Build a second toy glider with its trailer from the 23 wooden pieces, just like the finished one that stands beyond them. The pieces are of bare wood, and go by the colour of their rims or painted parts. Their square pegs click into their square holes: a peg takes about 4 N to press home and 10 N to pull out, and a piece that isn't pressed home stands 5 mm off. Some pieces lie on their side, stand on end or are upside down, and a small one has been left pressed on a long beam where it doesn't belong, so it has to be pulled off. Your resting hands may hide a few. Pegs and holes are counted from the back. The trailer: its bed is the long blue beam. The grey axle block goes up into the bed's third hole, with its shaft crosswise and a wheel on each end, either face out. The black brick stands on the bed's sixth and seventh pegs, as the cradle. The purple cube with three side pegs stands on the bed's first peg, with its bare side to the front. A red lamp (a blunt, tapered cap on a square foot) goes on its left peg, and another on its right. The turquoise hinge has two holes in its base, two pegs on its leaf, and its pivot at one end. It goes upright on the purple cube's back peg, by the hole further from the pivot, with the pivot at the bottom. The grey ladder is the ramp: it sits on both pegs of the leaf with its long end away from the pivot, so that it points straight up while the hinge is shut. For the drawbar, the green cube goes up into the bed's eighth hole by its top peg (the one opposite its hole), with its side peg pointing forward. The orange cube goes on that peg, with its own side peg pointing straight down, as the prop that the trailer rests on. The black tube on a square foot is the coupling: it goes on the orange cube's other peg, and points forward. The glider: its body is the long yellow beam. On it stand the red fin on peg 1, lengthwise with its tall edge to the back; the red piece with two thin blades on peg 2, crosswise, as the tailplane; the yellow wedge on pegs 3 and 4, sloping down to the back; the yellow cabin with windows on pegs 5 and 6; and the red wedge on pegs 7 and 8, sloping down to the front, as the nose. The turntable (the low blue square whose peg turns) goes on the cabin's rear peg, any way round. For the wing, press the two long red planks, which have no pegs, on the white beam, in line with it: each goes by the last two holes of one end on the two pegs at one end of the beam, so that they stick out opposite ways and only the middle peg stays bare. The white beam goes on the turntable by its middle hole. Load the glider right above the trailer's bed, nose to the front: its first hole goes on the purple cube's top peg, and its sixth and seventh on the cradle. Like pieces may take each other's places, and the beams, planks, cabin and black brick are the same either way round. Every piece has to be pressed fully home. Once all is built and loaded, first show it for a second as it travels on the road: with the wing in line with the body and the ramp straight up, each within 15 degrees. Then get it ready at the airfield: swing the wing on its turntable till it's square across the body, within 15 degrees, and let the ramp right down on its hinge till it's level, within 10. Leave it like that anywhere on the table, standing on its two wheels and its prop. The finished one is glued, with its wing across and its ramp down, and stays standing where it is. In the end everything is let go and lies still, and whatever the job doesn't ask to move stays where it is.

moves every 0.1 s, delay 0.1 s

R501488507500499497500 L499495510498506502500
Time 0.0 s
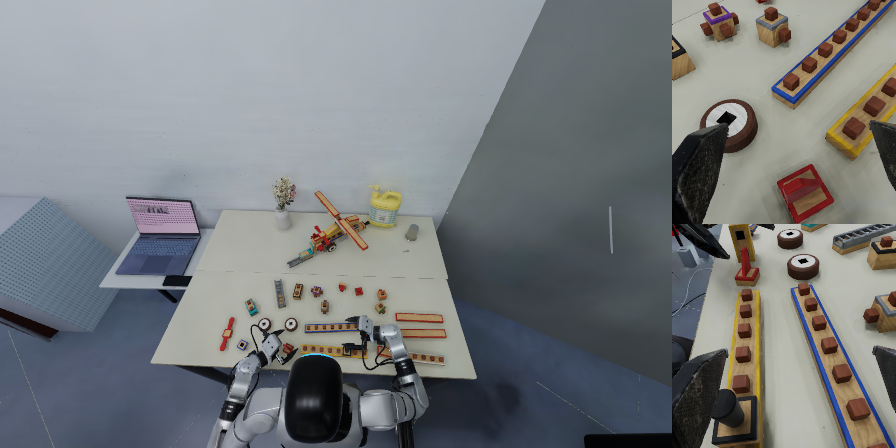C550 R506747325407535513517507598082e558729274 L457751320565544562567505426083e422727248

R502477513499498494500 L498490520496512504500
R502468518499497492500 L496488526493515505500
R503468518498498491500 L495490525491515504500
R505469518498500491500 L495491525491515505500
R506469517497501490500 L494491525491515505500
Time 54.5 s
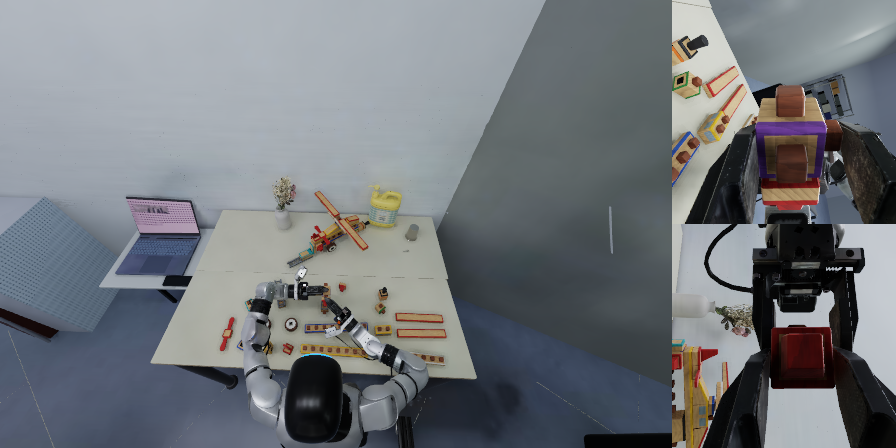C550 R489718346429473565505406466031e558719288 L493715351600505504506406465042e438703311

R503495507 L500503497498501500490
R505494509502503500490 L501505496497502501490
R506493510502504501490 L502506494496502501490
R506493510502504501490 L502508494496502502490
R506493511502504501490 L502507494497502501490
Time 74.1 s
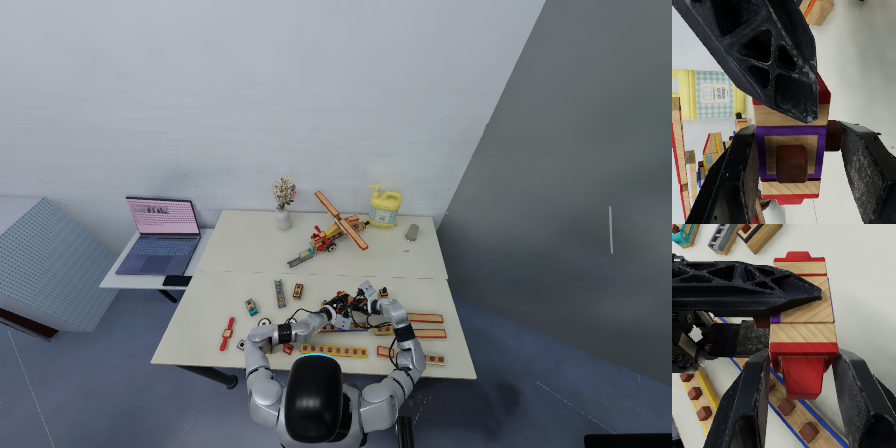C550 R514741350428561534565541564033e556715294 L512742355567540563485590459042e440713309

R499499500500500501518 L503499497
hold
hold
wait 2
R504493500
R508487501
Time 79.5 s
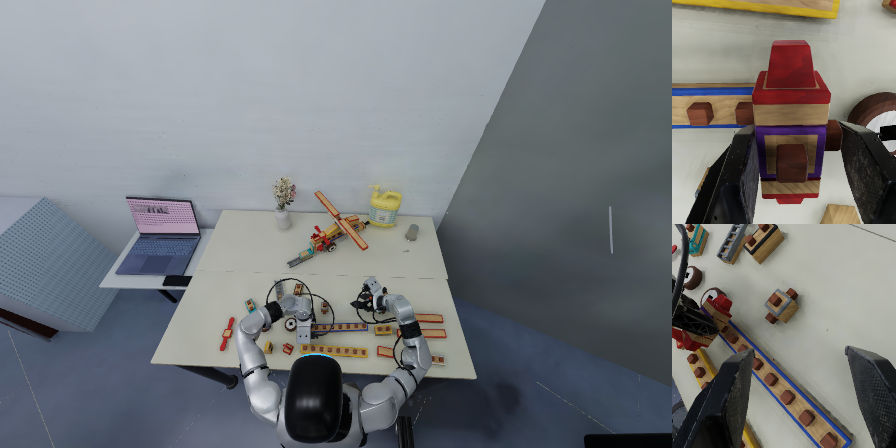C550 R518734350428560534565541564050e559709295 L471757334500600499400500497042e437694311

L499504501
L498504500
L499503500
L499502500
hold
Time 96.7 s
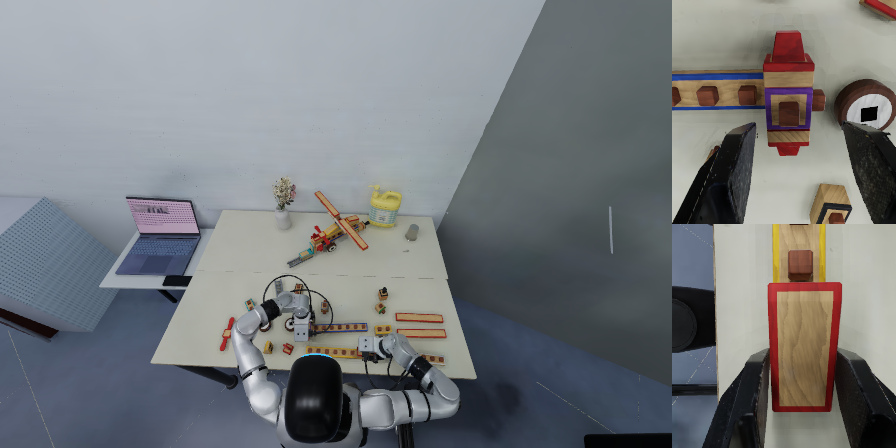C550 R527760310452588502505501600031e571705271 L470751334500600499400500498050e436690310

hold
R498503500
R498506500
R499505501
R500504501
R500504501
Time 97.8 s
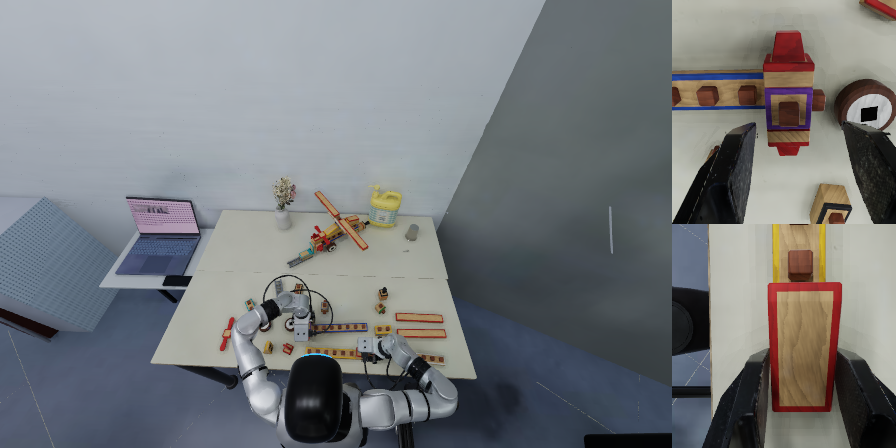C550 R526763310452587501505501600031e571706272 L470751334500600499400500498050e436690310

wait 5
R501502500500500500521
R501502500500500500521
R501501500500500500518
R500500500
hold
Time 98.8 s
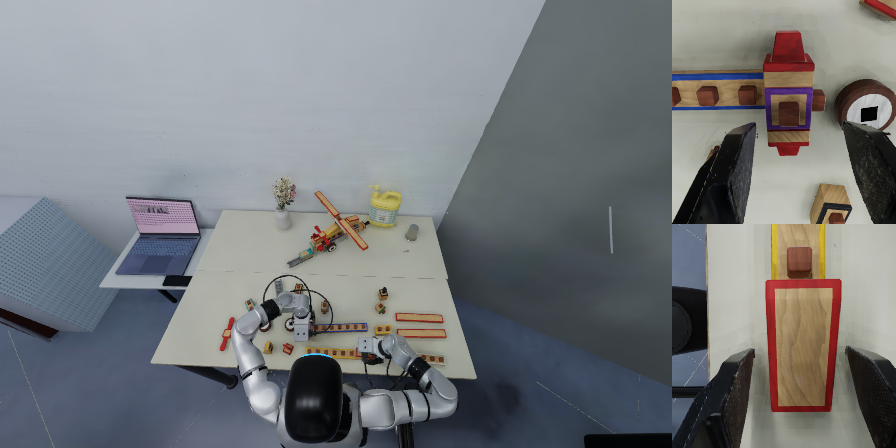C550 R526764310452587502505501600051e571706271 L470751334500600499400500498050e436690310

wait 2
R502492500
R503485499
R505477500
R505474499
R511480509499500501500
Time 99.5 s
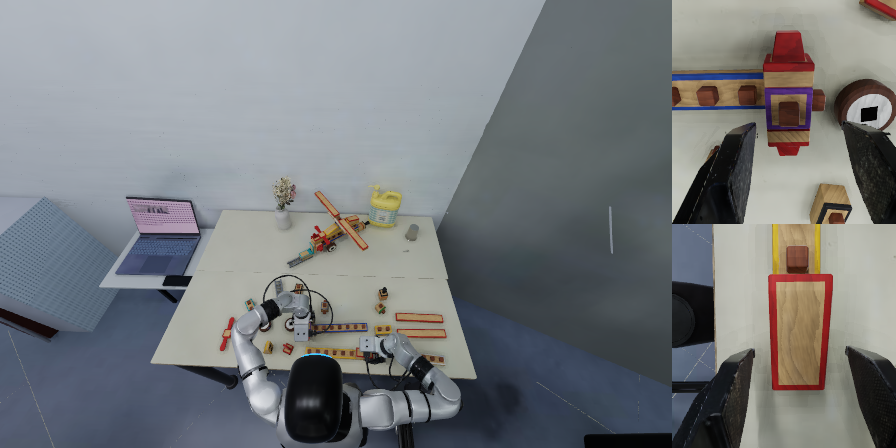C550 R529758310453588502505500600051e571703271 L470751334500600499400500498050e436690310

R515487519499498502500
R520493527
R524496527501497501500
R525497526
R525496526500497500500
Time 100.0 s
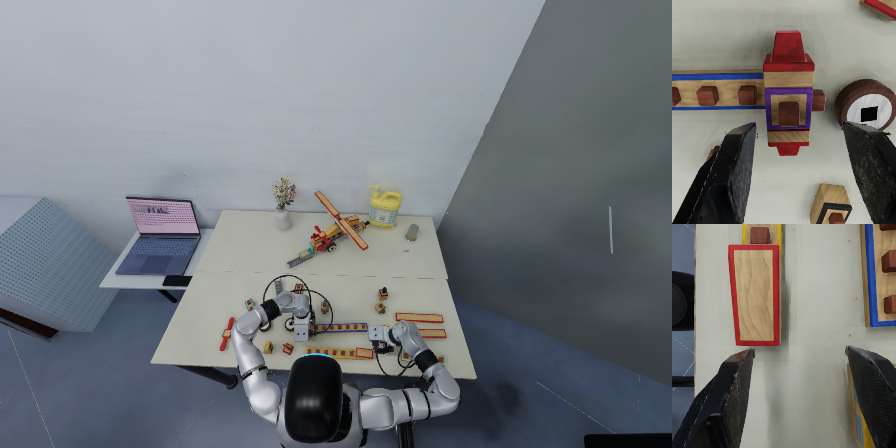C550 R536754319450587500501501600051e571703274 L470751334500600499400500498050e436690310

R518497517
R517498515
R516497515500499499500
R515496518501498500500
R512498511
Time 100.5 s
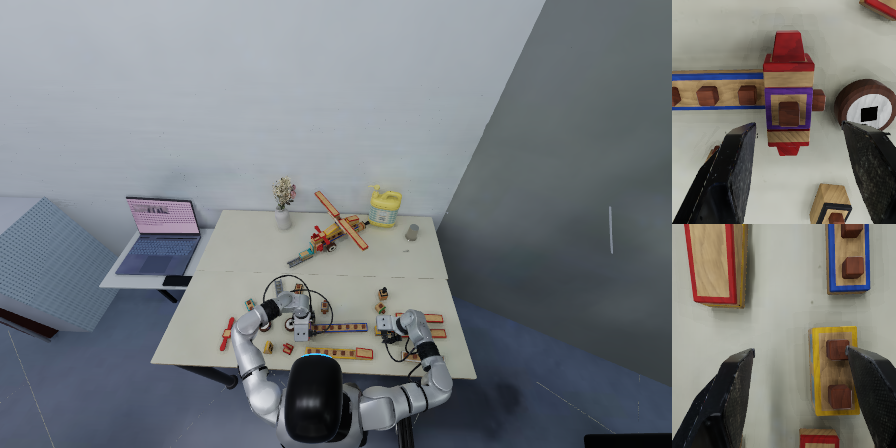C550 R543754326450587498498502600051e569706280 L470751334500600499400500498050e436690310

R510498508e498494509
R509497508e498492509
R507497509
R506498508
R505497508500499502500
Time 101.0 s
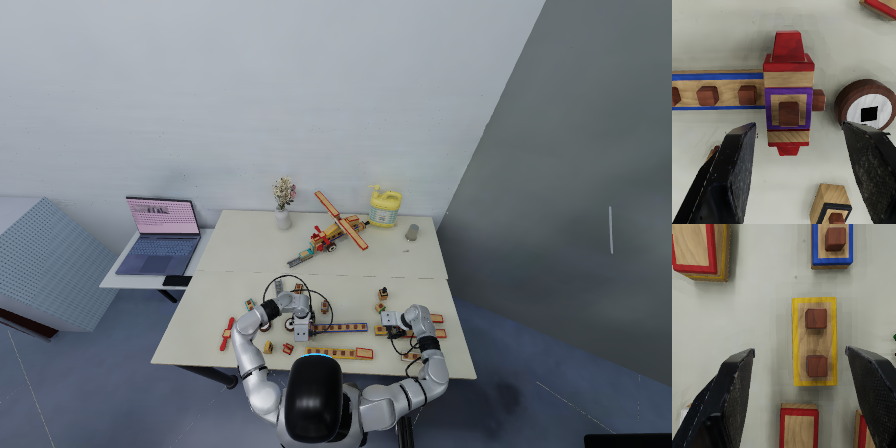C550 R547754329452587497497502600051e567705284 L470751334500600499400500498050e436690310

R506496508
R507496508
R505496506e498493506
R503497504e499492504
R500497502
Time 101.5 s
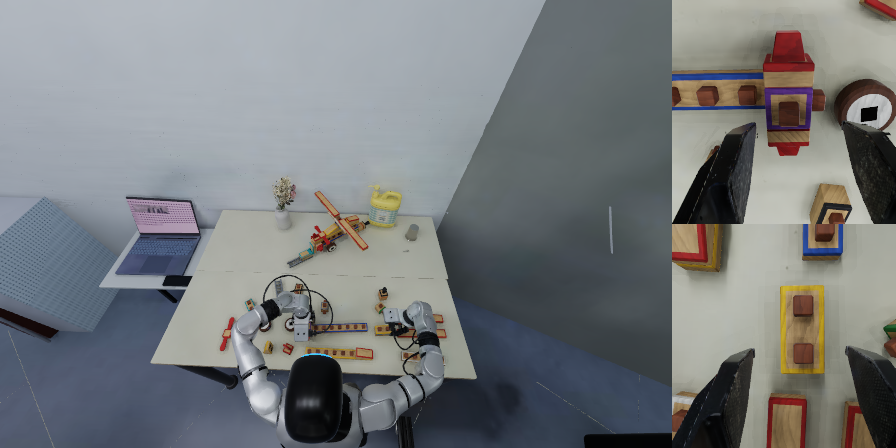C550 R550754331452587495495503600051e565705287 L470751334500600499400500498050e436690310

R500498502
R500495503
R500495504
R499496503
R499498502
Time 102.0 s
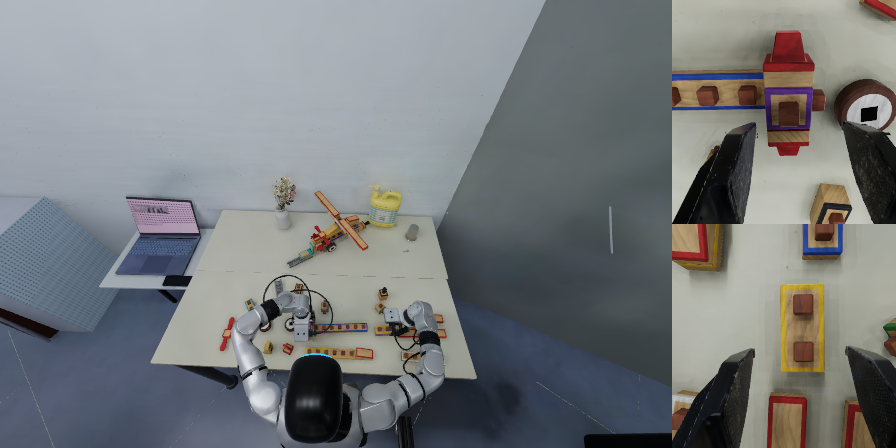C550 R550753331451587496496502600051e565704287 L470751334500600499400500498050e436690310

hold
hold
hold
R497511500
R494519500
R493524499501500500500
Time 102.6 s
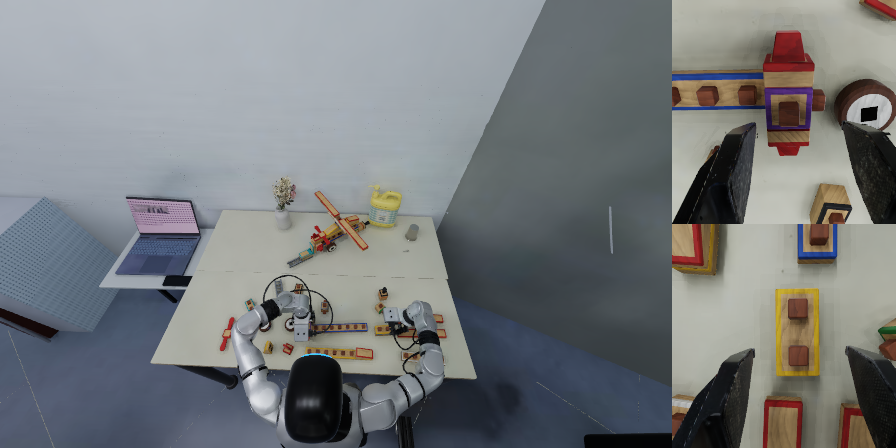C550 R548755332450586497496501600051e565705288 L470751334500600499400500498050e436690310

R498518498
R498515498
R498514499
R498516497
R499514497
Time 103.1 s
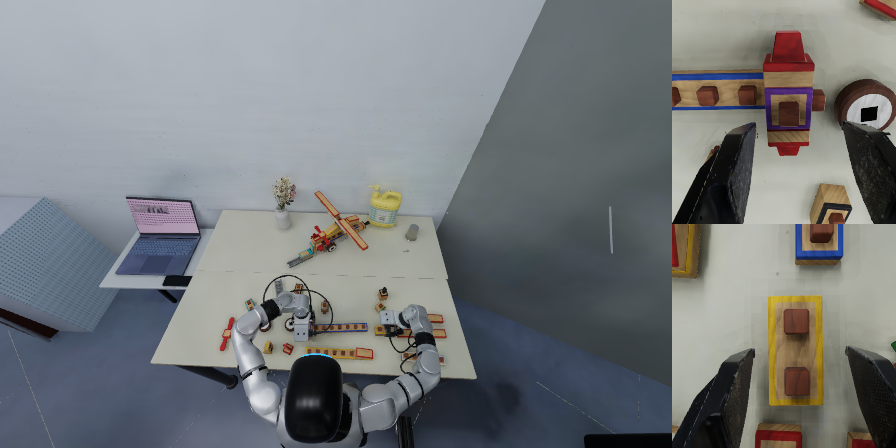C550 R546761332450586498497500600051e564708288 L470751334500600499400500498050e436690310

R500513497e498500503
R499511497e498499504
R498510497
R499510498
R499507499
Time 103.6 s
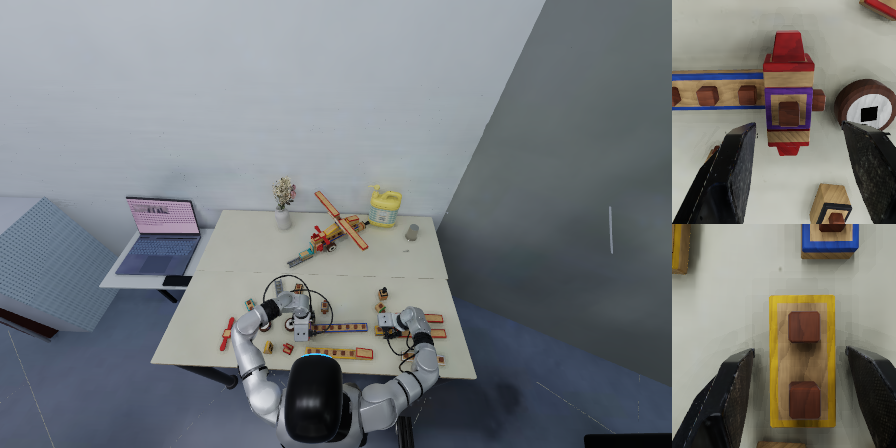C550 R546765332450587498496501600051e563709289 L470751334500600499400500498050e436690310

R499505499
R500503498
R501503498499499499460
R500503498499499499460
R501503498499499499462
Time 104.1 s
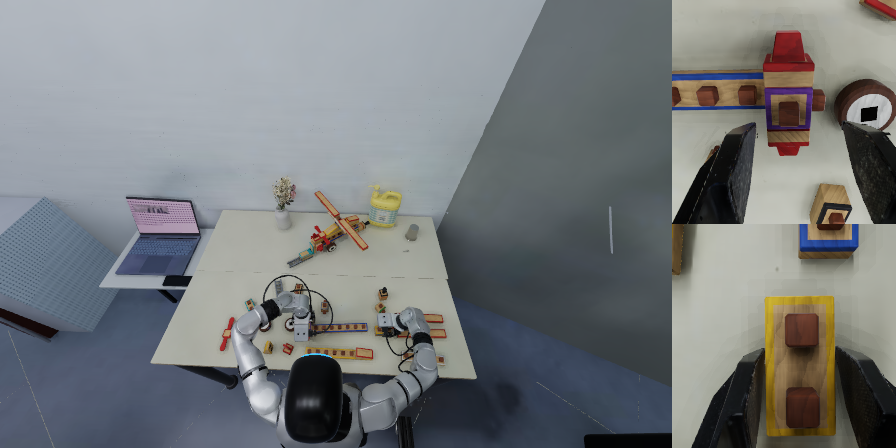C550 R545766332450587498496500600031e563709290 L470751334500600499400500498050e436690310

R501502498499499499469
R500502499499500500469
R500502499499500500469
hold
hold
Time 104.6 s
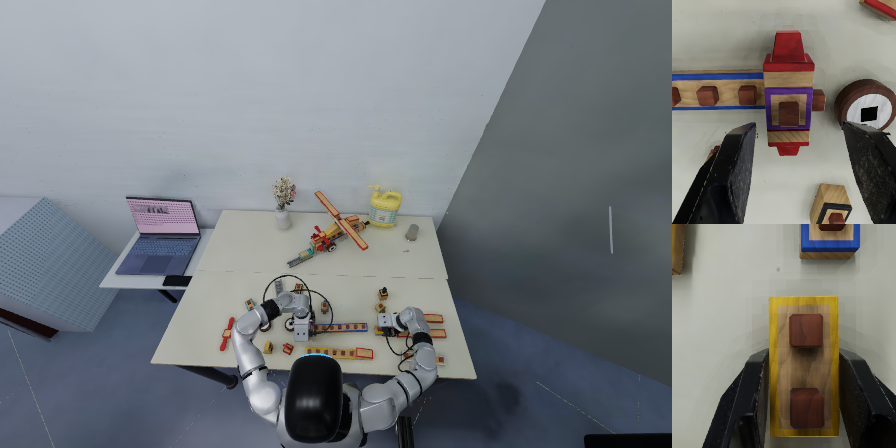C550 R545766332450586497496501600031e563709290 L470751334500600499400500498050e436690310

R500502499
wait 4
R500502499
R500495499
R500489499
R500478500
R500470501
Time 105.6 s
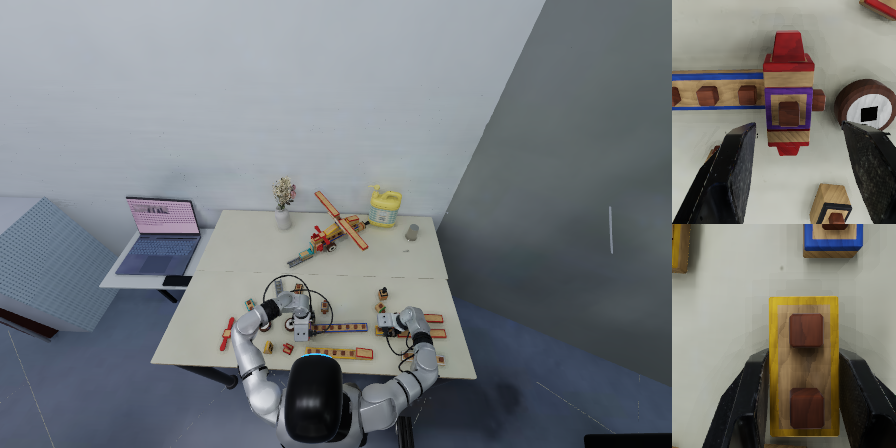C550 R546764331452587496496502600031e563708289 L470751334500600499400500498050e436690310

R485472502501501504490
R470478501500502506490
R460483499499503507490
R460483498499504507490
R461485494498503506490
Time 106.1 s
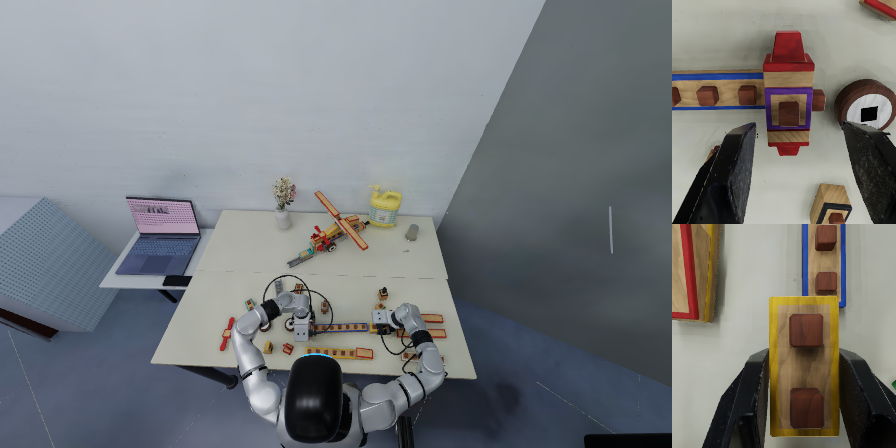C550 R535756330447585496498504600031e566704287 L470751334500600499400500498050e436690310

R461485492498503505490
R462486489499503504490
R464487486499503503490
R466488481499503502490
R467488479
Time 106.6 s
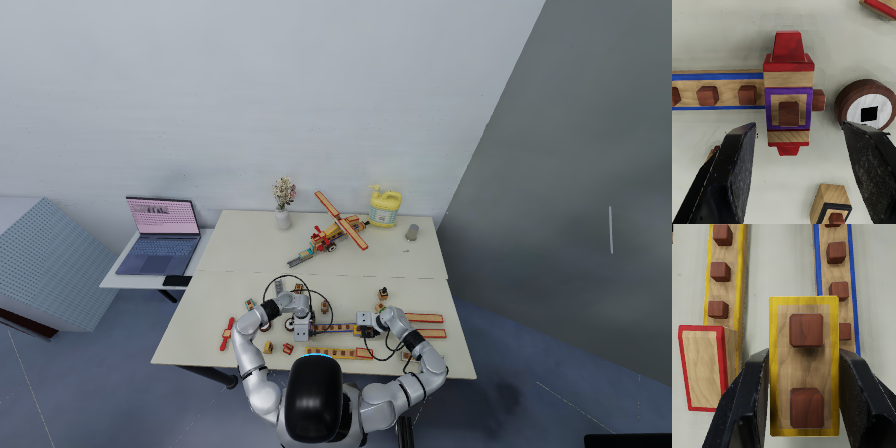C550 R520752325443582495501506600031e566702287 L470751334500600499400500498050e436690310

R472490475501502499490
R476493474502501497490
R485495480502501497490
R490498482503501497490
R494500485504501497490
